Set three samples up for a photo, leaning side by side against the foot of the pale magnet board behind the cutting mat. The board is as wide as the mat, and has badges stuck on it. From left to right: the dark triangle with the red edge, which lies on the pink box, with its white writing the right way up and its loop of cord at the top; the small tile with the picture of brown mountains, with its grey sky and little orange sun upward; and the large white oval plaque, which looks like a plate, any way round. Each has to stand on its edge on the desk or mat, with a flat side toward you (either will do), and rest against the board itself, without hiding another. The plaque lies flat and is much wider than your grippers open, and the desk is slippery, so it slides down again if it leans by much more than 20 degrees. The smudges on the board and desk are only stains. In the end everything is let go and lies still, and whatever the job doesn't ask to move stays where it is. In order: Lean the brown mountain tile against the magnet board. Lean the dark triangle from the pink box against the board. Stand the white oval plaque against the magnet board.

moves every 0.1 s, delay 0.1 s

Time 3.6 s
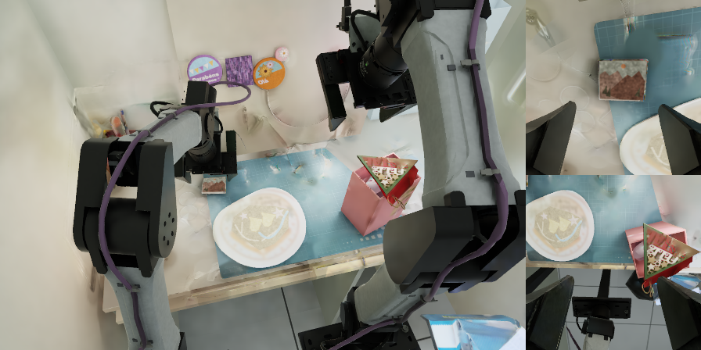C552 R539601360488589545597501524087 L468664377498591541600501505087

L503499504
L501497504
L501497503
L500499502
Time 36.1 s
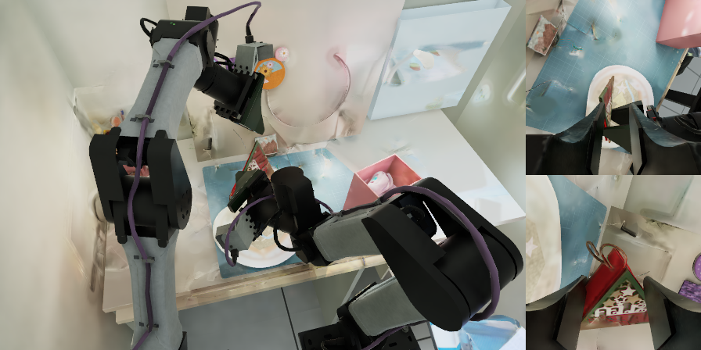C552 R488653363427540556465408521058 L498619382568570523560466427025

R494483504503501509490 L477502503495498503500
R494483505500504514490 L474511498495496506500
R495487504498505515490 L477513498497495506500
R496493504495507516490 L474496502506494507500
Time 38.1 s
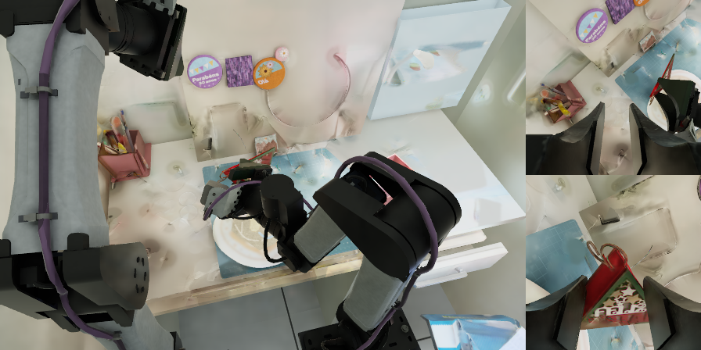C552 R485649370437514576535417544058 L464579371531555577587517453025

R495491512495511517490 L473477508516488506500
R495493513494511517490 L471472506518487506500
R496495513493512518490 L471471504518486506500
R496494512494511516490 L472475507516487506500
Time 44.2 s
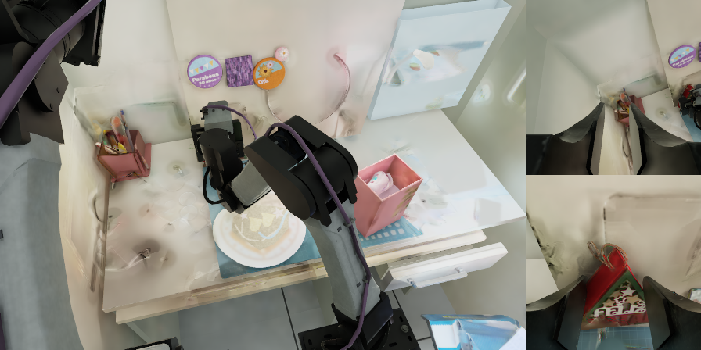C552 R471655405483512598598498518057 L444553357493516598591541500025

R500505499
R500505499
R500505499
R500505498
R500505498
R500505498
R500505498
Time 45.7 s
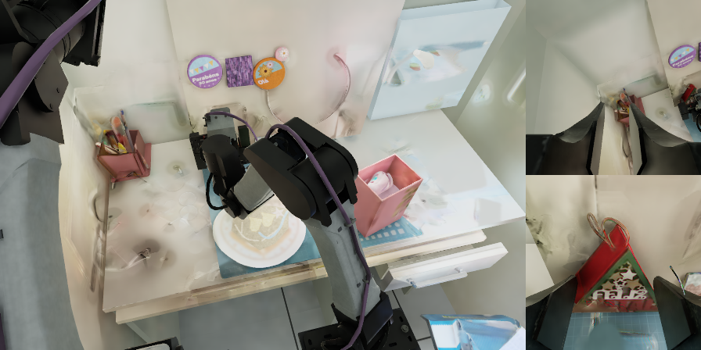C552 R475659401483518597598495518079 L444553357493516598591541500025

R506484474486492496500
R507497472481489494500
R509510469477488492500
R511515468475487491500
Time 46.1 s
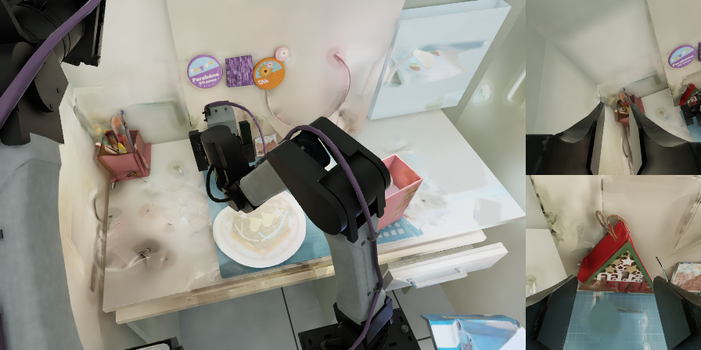C552 R475656395477532592597494526079 L444553357493516598591541500025

R514514468475487491500
R513510469475487492500
R510505470476487493500
R507499471477487494500
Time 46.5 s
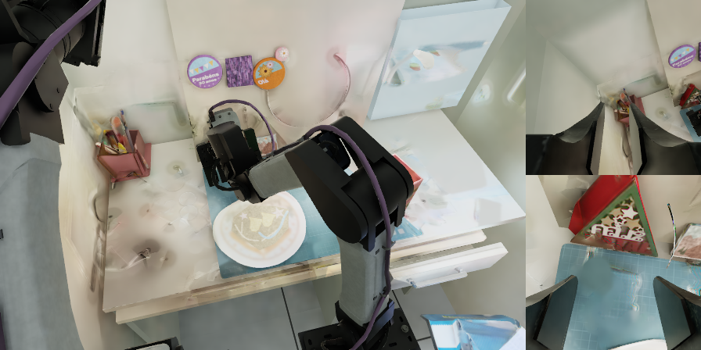C552 R480664387474557578593492536079 L444553357493516598591541500025

R506496472479488495500
R506494474482488495500
R506492477485489496500
R504488483490491498500
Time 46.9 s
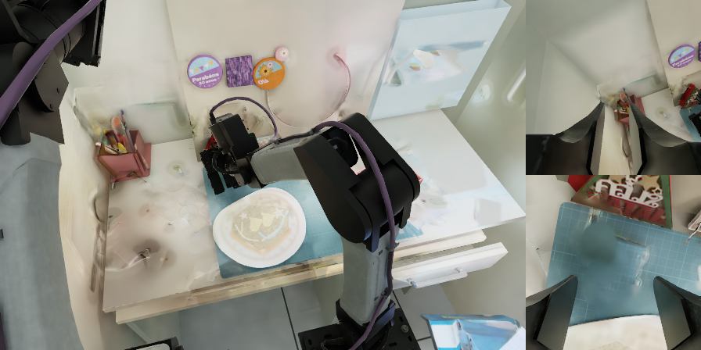C552 R482668381472573562589496545079 L444553357493516598591541500025

R504486486492493499500
R503485488493493499500
R503485489493493499500
R503486489494493499500
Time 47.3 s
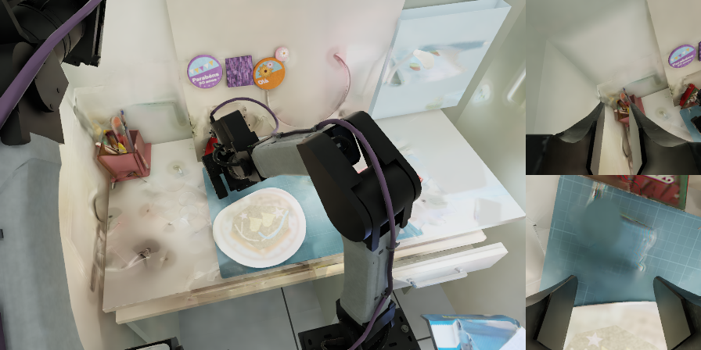C552 R484669378472579554587498549079 L444553357493516598591541500025

R503488488493493498500
R503489488494493498500
R502488492496495499500
R502489494497496500500
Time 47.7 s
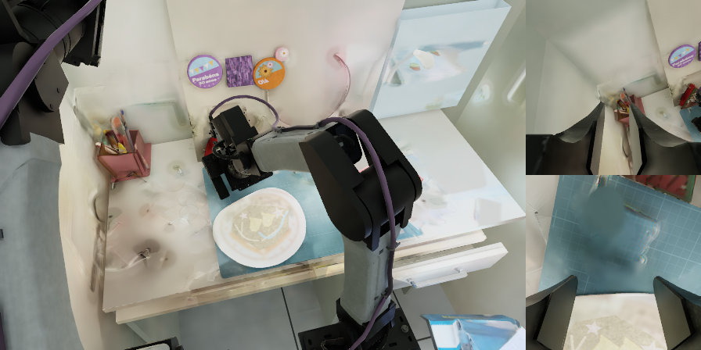C552 R484669376472583549586499552079 L444553357493516598591541500025

R501490495498497500500
R500489497499497501500
R500489497500497501500
R500489498500497501500
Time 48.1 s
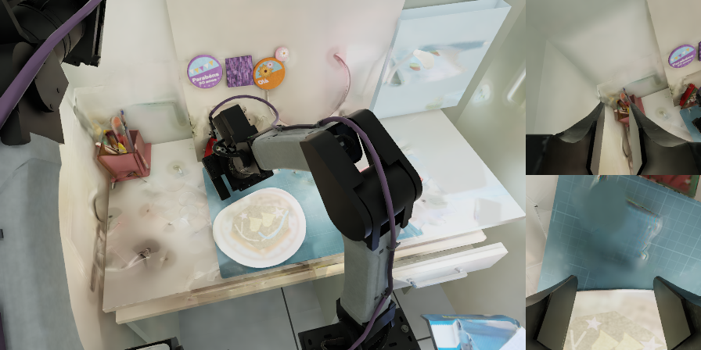C552 R485669375472584546585499553079 L444553357493516598591541500025

R500489499
R499489501
R498490501502500502500
R499493502
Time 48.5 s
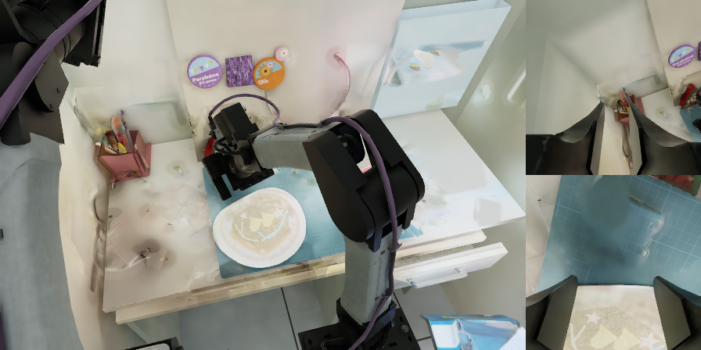C552 R485667374471584545584500554079 L444553357493516598591541500025

R499497501
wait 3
R500507500
R500514499
R500519499
R500523499
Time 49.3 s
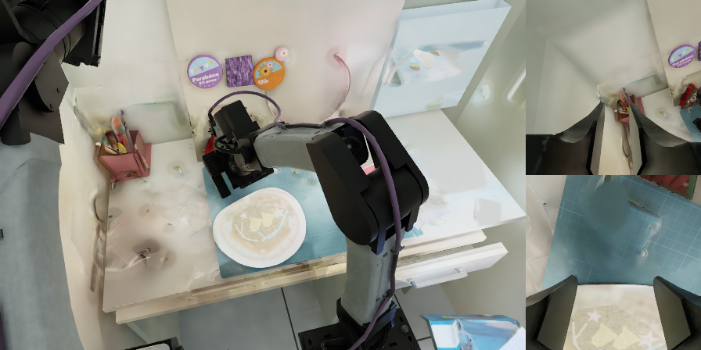C552 R484666375470583547584500554079 L444553357493516598591541500025

R501527497
R502529496
R505528491
R509527485497500498500
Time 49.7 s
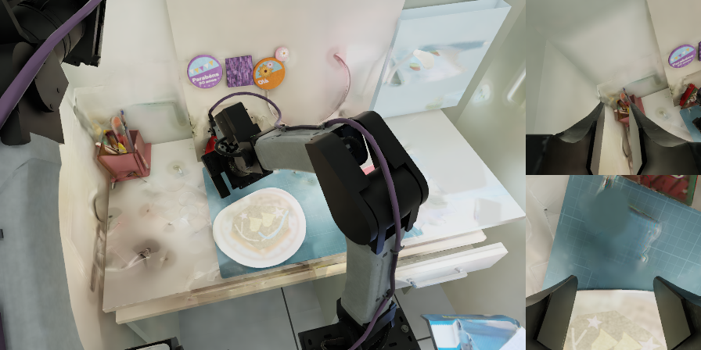C552 R484667375469582548584500554079 L444553357493516598591541500025

R513525476497500498500
R515519471
R515510470
R515507468
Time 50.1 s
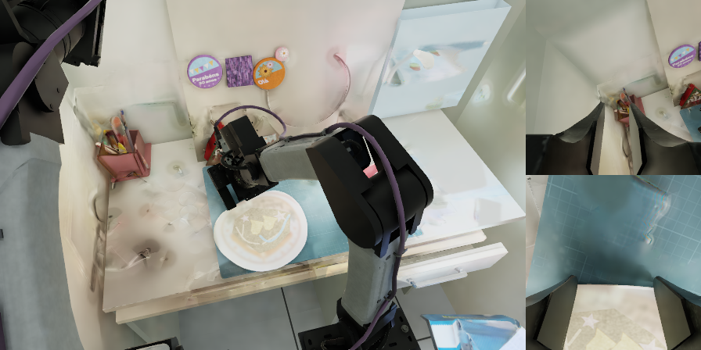C552 R489672368470583546584500554079 L444553357493516598591541500025

R514508467
R513508467
R510509472
R507509478
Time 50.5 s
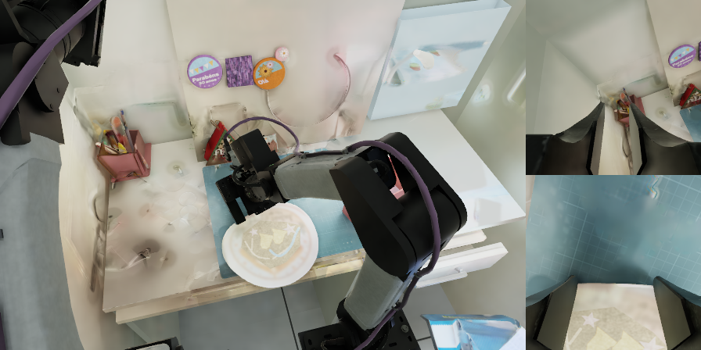C552 R493671360469583546584501555079 L444553357493516598591541500025

R504505487
R502502491
R503491491504497493500
R504482489508493487500
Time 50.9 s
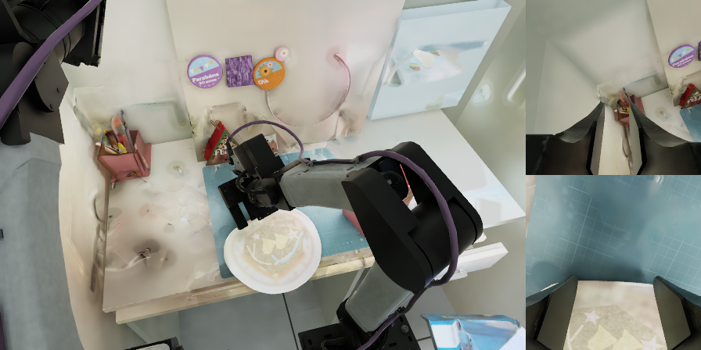C552 R494670358468582547584501555079 L444553357493516598591541500025

R505476486512489482500
R508472489514488479500
R514479484515488478500
R519487478515489476500
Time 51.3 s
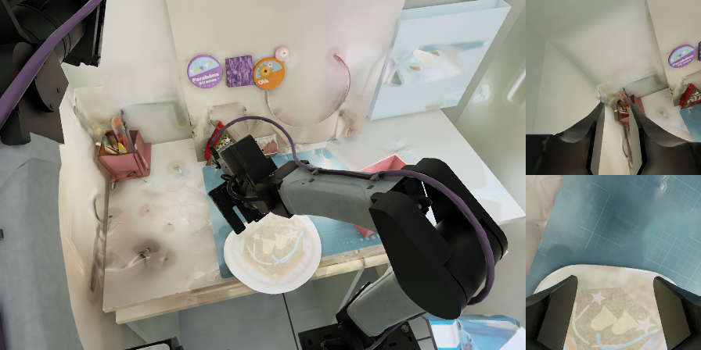C552 R492660354472580554575483564079 L444553357493516598591541500025

R523496471515489475500
R528505466515489473500
R533510464515490472500
R533508466516491473500
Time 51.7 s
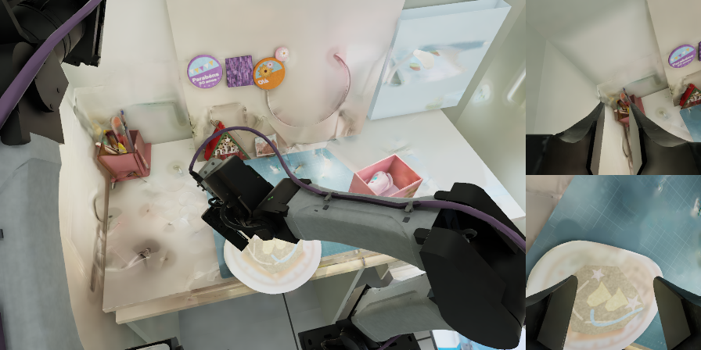C552 R494656343476575562559461571079 L444553357493516598591541500025

R533505469517492474500
R533503470517492474500
R534503471518492473505
R535503471519493473505
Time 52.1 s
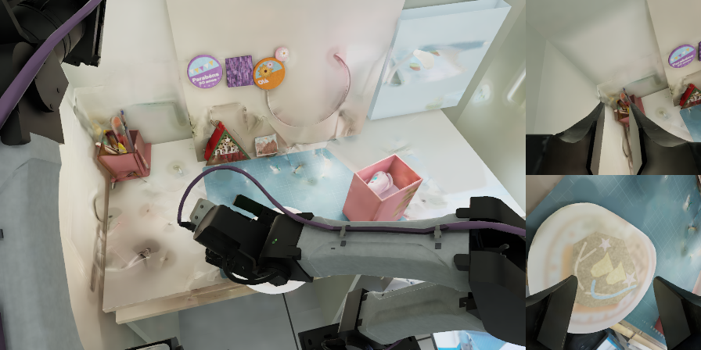C552 R496655331478570568539442572081 L444553357493516598591541500025

R536502472520494474505
R536501476520495476500
R534502487517498480500
R533501492517499481500
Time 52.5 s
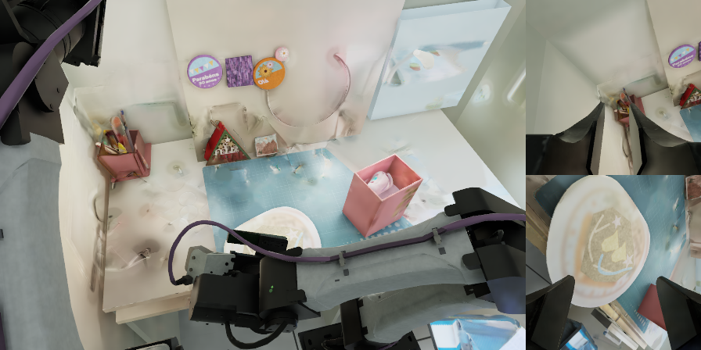C552 R500655320480564574519428567085 L444553357493516598591541500025

R530500494517499483500
R526499493516497483500
R523497496515498486500
R520495501514499489500
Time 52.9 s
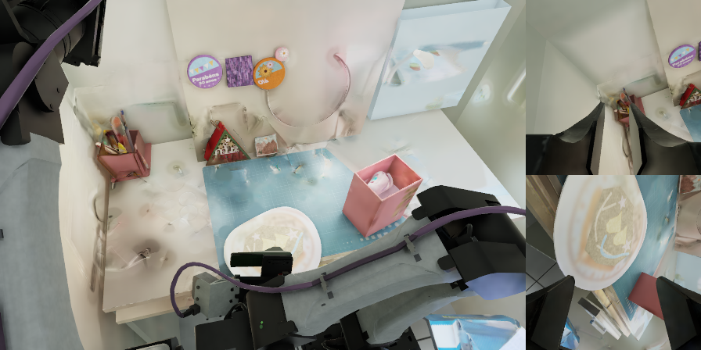C552 R504657315484560578508422562085 L444553357493516598591541500025

R516495503514498490500
R513497503514497489500
R512498503515495488500
R511499502515494487500
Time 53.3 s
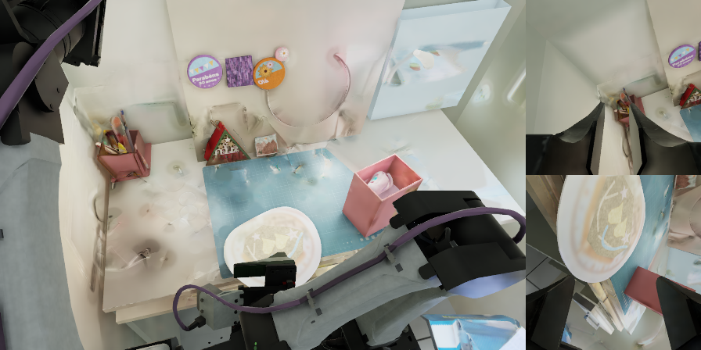C552 R506658313486557581503419558085 L444553357493516598591541500025

R511498503515494488500
R512496506514495489500
R511494508512497491500
R511492510511497492500
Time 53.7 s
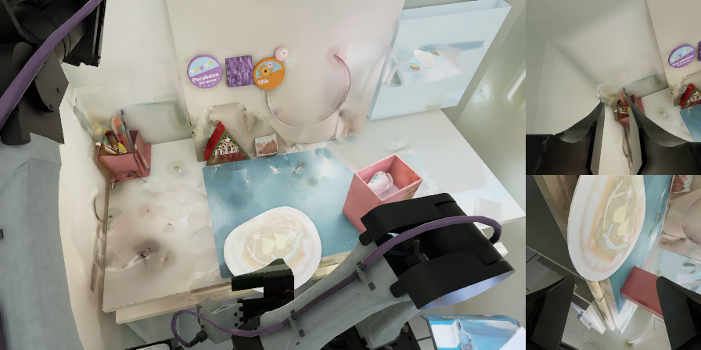C552 R506659312485555582498417555085 L444554357493516598591541500025

R511493510511497492500
R511493510511497492500
R511493510511497492500
R511494509510498492500
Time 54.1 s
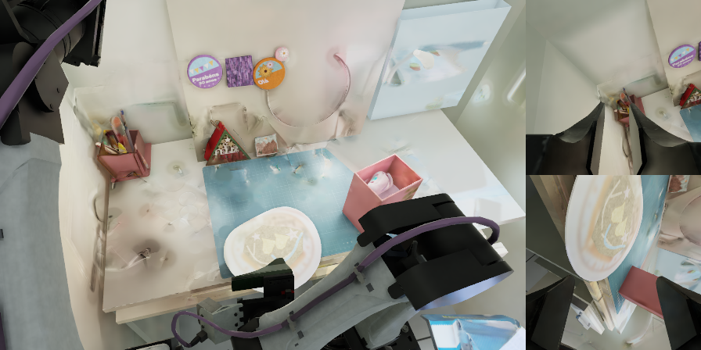C552 R506659312486552584496415552085 L444554357493516598591541500025

R509495507507498494500
R506497504504499497500
R503498502
hold
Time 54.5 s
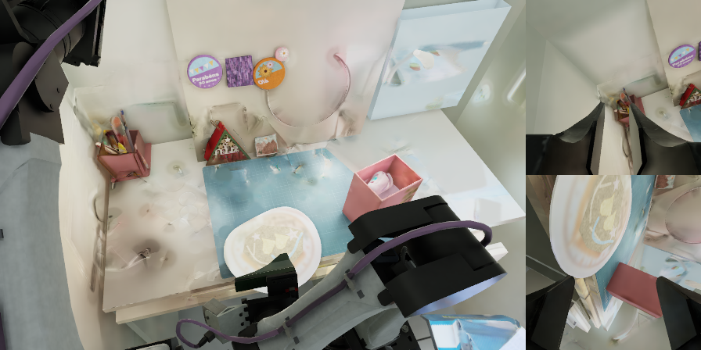C552 R509657314487547587490412546085 L444554357493516598591541500025

hold
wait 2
R500509493
R499517486
R500527488
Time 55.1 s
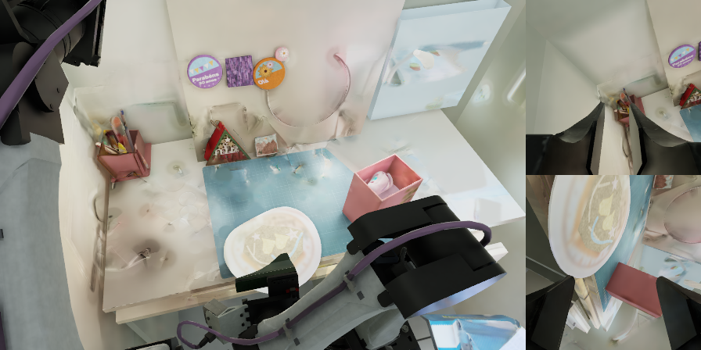C552 R508658313485546587490411545085 L444554357493516598591541500025

R501533493
R501528496496504503500
R497523501495503504500
R494519505494503504500
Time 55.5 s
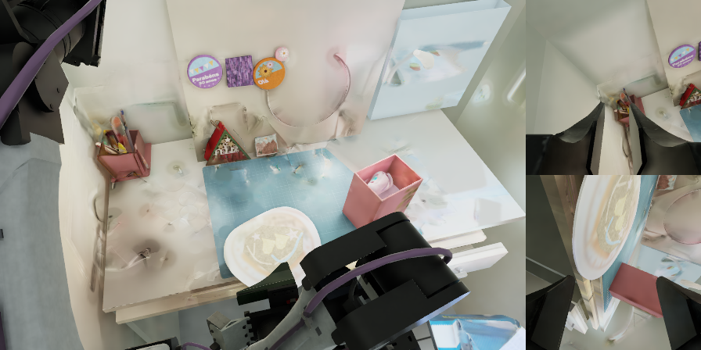C552 R509664312486544589488410543085 L444554357493516598591541500025

R494515511495502503500
R492510513496501503500
R490506511497499504500
R488504507497498504500
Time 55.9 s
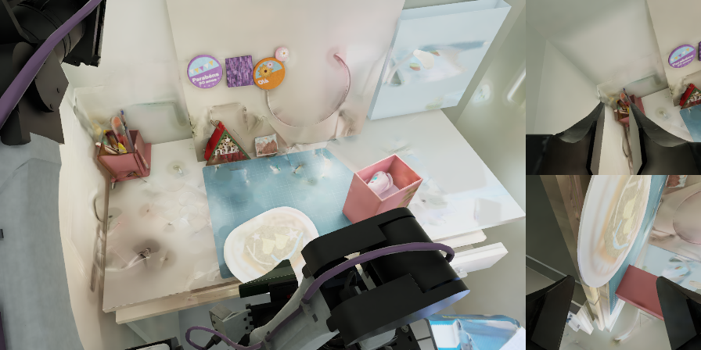C552 R510667316489547588489412546085 L444554357493516598591541500025

R488503506498498503500
R488502507498499503500
R489501509499499503500
R489501509499499504500
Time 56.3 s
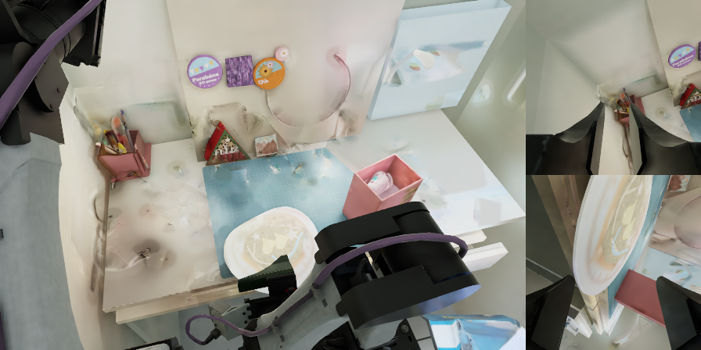C552 R509668319489548587487412546085 L444554357493516598591541500025

R489501508499499504500
R489501505499499504500
R489500502499499505500
R490500501499499505500
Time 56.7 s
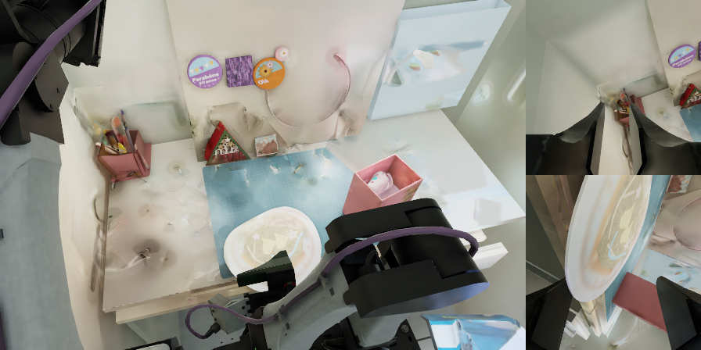C552 R509668320488548587486413546085 L444554357493516598591541500025

R491500501499500505500
R492500501499500505500
R492500501499501505500
R493500501499501505500
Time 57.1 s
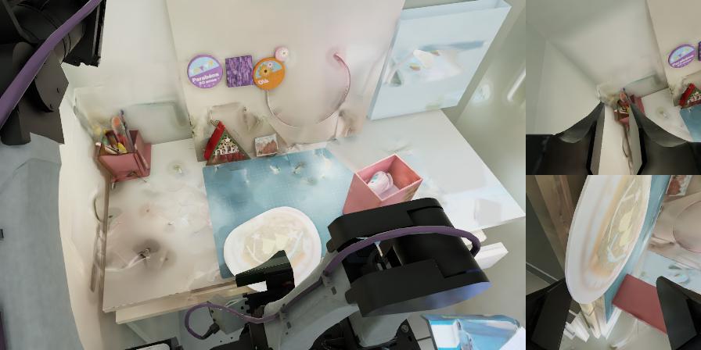C552 R508668321487548587487413547085 L444554357493516598591541500025

R495500500500500503500
R496500500
R498500499
hold
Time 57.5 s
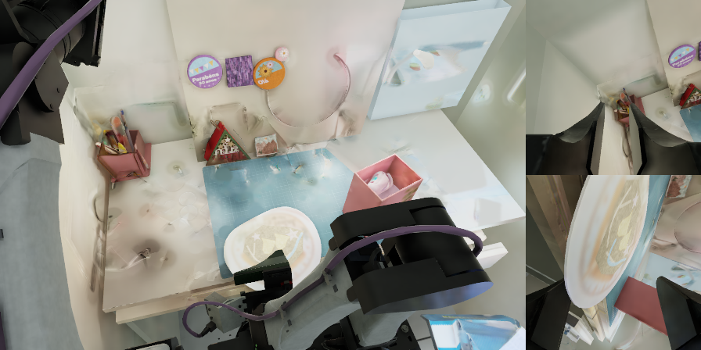C552 R507668321486548587490412547085 L444554357493516598591541500025

hold
hold
R500499500501500500481
R500498500503500501481
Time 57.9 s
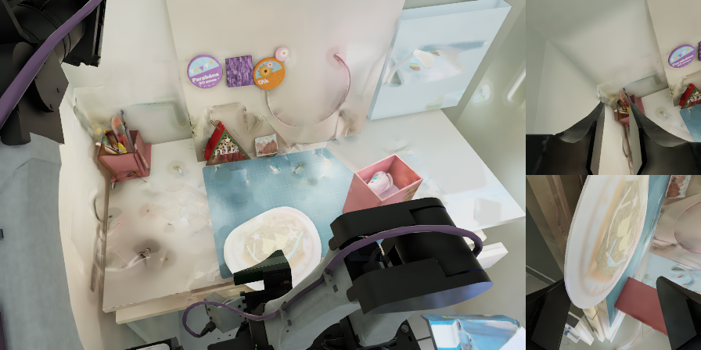C552 R507668321486548587490412547079 L444554357493516598591541500025

R500497501504501501467
R500496501506501501478
R501496501506500500466
R500495500506500500479
